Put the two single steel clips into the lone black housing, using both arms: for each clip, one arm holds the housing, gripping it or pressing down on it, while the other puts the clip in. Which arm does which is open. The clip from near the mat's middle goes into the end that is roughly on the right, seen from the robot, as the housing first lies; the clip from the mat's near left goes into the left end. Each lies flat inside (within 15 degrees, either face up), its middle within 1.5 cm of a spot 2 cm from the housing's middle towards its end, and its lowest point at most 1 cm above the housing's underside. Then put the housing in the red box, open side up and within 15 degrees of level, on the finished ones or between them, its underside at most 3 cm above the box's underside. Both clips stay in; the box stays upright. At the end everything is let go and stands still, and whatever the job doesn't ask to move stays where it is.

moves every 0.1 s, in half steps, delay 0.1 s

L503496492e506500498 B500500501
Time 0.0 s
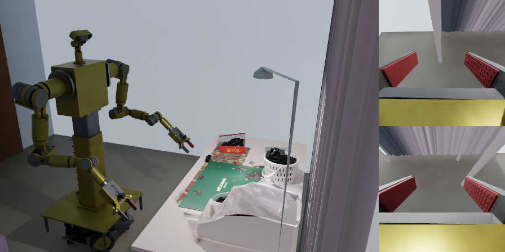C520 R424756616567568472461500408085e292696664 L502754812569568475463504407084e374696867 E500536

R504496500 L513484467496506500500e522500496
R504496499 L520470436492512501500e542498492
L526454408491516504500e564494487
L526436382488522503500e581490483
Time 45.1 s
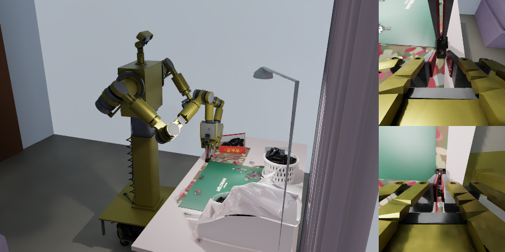C520 R523712699499600501405499532006e472653652 L526714710478567429405501531020e513667840 E500536

hold
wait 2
R500500500500498500514
R500500500500498500513
R500500500500500500510
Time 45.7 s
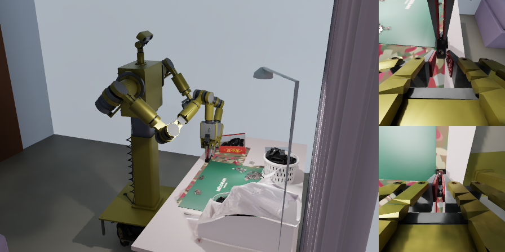C520 R523712699499600501405499532015e472654653 L526714710478567429405501531020e513667840 E500536

hold
hold
hold
hold
R500488500500500500512
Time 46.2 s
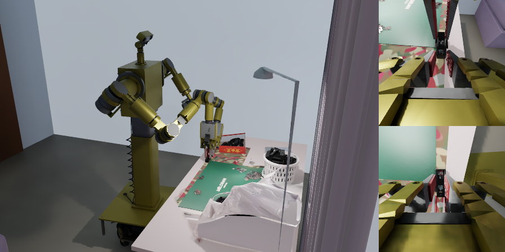C520 R523712699499600501405499532017e472654653 L526714710478567429405501531020e513667840 E500536

R499476496500500500512
R499472496500500500510
R499474496
R499486498
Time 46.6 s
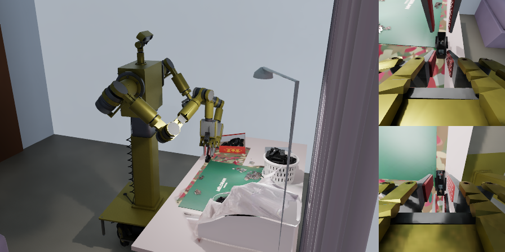C520 R523708698499600500405499531027e473652652 L526714710478567429405501531020e513667840 E500536

R500496500
hold
hold
R497490490e500494485
R485468465501500498500e499478449
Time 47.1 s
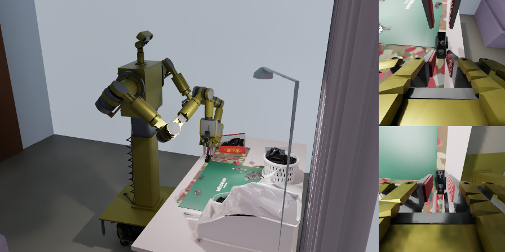C520 R522706698499600501405499531027e473650649 L526714710478567429405501531020e513667840 E500536

R467444436e493460411
R450434420e487446396
R445438425498500501500e484444405
R459460447e485458436
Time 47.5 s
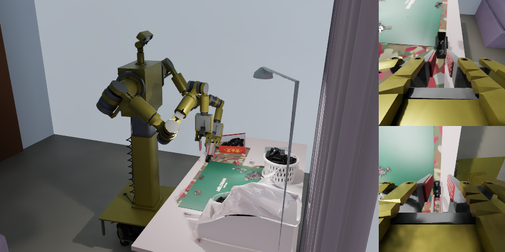C520 R513694685499600502405499531027e472643636 L527714710478567429405501531020e512667840 E500536

R483484475e493482473
R498496492
hold
hold
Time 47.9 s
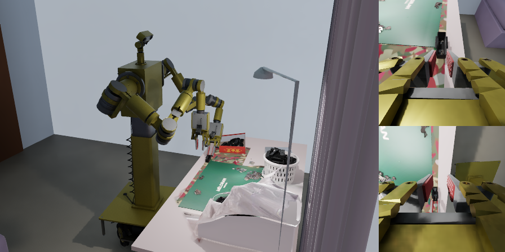C520 R511691682500600501405499531027e470639629 L527714710478567429405501531020e513667840 E500536

hold
L500488500
L500476500
L500472500
L500480500
L502490499
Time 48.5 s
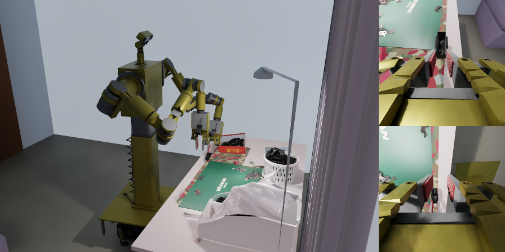C520 R511691682500600501405499531027e470639629 L527710710478567429405501531020e514666840 E500536

hold
hold
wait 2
L509494510500496500500e503500512
L534476536500486500500e510500539
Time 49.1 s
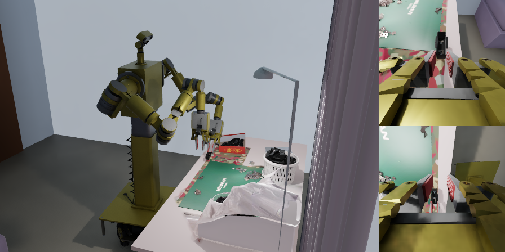C520 R511691682500600501405499531027e470639629 L527709711478567429405500530020e515665843 E500536

L560456569502476499500e518498570
L571440589502472499500e522492589
L566434594499472498500e519488594
L549440584499476498500e514488585
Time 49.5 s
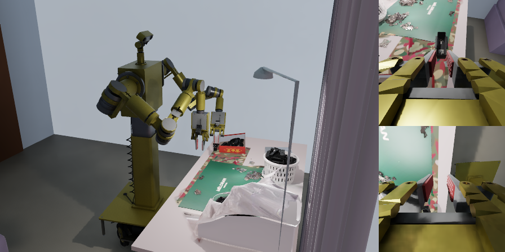C520 R511691681500600501405499531027e470640629 L540697727492567426401500511020e518664856 E500536

L527462557499484498500e507490556
L512486522e502496522
L503498505
hold
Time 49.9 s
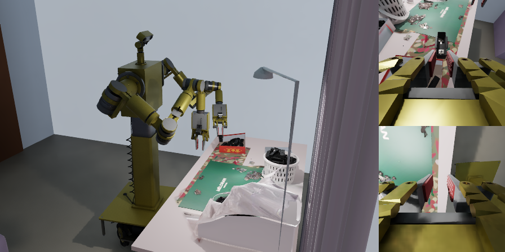C520 R511691682500600501405499531027e470640629 L544692735498567426400501503021e519663867 E500536

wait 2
L526512528501490502500e493506529
L577536596501468502500e476516589
L603552649500454500500e459518635
L576542629502462499500e462508614
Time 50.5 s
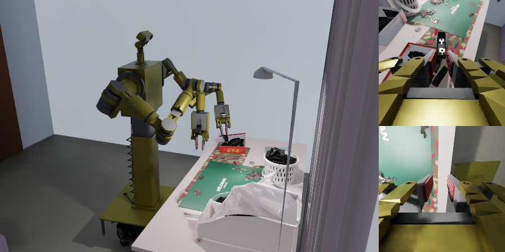C520 R510691681500600501405499532027e470640629 L554697746509567426401500488021e517665874 E500536

L529520563502484499500e482500550
L503504512
hold
hold
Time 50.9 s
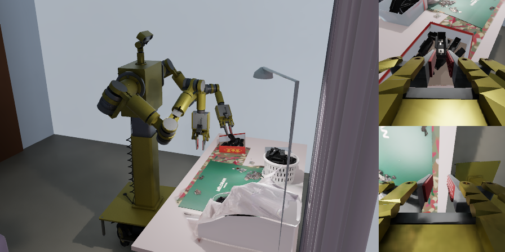C520 R511691682500600501405499531027e471640629 L562701760519567428403501475021e511666888 E500536

hold
L500512498e498504499
L500536494e488516495
L499542494e486520493
L497524497e491512496
L498506499
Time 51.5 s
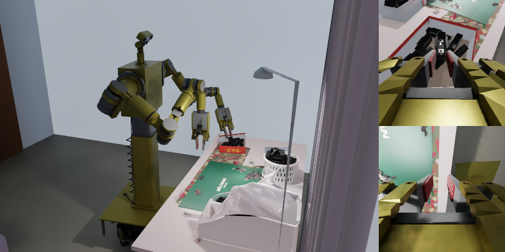C520 R511691682500600501405499531027e471640629 L561706759519567428403501475021e510668887 E500536

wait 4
L500502500
L500504502
L500504502
L502504500
L502504500
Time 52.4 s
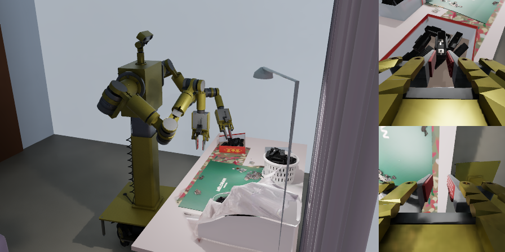C520 R511691682500600501405499531027e471640629 L561707759519567428403501475021e509669887 E500536

L500506502
L500504502
hold
hold
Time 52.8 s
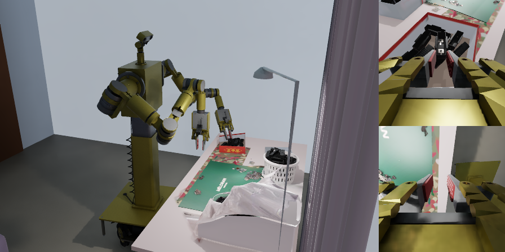C520 R511691682500600501405499531027e471640629 L561708759519567428403501476021e509669887 E500536

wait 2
L500500500500500502519
L500500500500500502519
L500500500500500500515
hold
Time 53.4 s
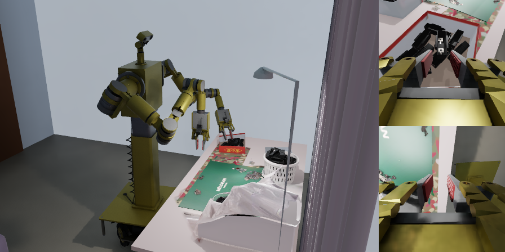C520 R511691682500600501405499531027e471640629 L561709759518567428403500475038e509669887 E500536

hold
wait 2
L500488502
L499478504
L499472504
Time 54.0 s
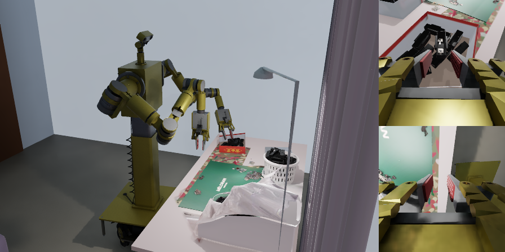C520 R511691682500600501405499531027e471640629 L561707759518567428403500476038e510668887 E500536

L497472505
L500470506
L500470506
L499470504
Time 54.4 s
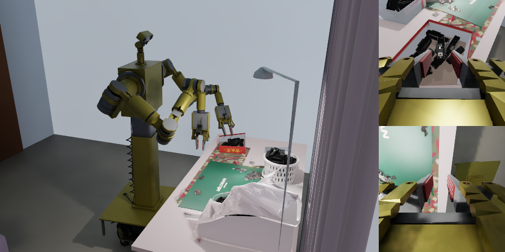C520 R511691682500600501405499531027e471640629 L560701760518567428403500476038e511666888 E500536

L500480502
L500480502
L500474500e514478507
L502470500e518474506
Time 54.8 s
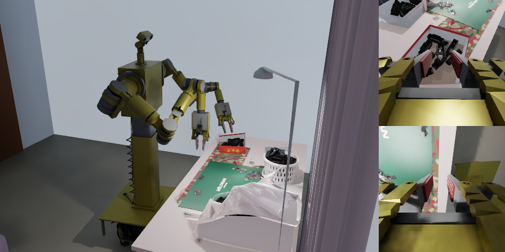C520 R511691682500600501405499531027e471640629 L561696761518567428403500475038e513664888 E500536

L502470501
L500470500
L500482500
L502496500
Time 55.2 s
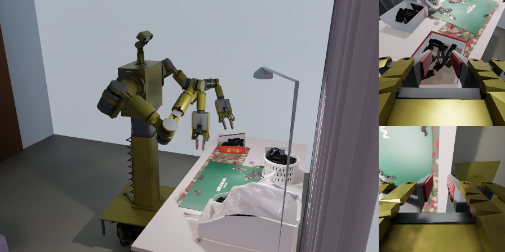C520 R511691682500600501405499531027e471640629 L561691761518567428403500476038e515660889 E500536

hold
hold
hold
hold
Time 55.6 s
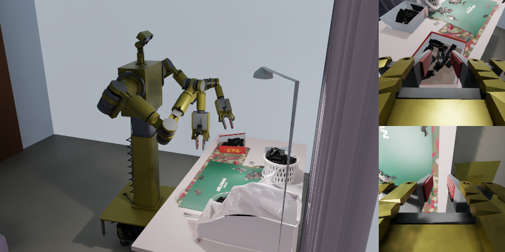C520 R511691682500600501405499531027e471640629 L561691761518567428403500476038e516660889 E500536

hold
hold
hold
hold
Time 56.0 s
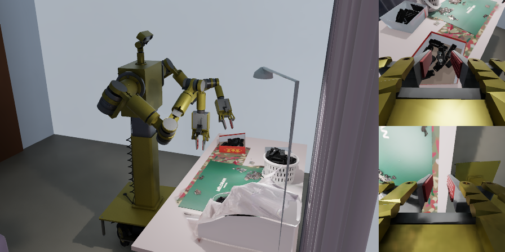C520 R511691682500600501405499531027e471640629 L561691761518567428403500476038e516660889 E500536

hold
hold
hold
hold
